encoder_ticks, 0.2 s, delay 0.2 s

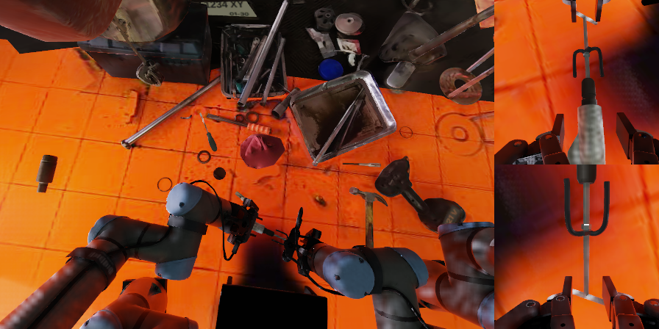R joints -1 -98 -128 -44 90 24, 143 -46 49, 0 0 -100, 90 -44 0, 29. L joints -105 -91 -143 -44 51 103, 219 105 65, -27 -58 -77, -90 43 -1, 50. Camera 263 151 755, 23 -4 -97, -5 -100 3
2033,929,595,1549,3071,2318,29,851,1009,422,1548,2627,3215,50

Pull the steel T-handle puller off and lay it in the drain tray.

2030,903,590,1581,3070,2315,30,832,966,409,1616,2623,3191,50
